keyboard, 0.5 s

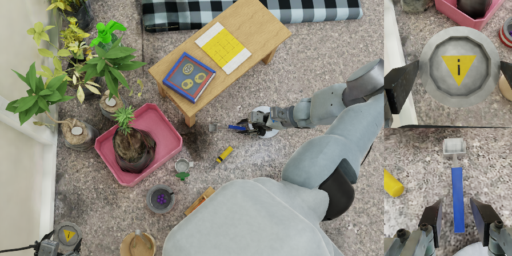R 180 1409 364, -69 73 2, 3 0 100, 33. L -369 1164 -28, 16 77 62, 97 1 -26, 85. Camera 1436, 0 97 25, 100 0 0

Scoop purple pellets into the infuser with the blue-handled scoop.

R> f4 x1 L> x10
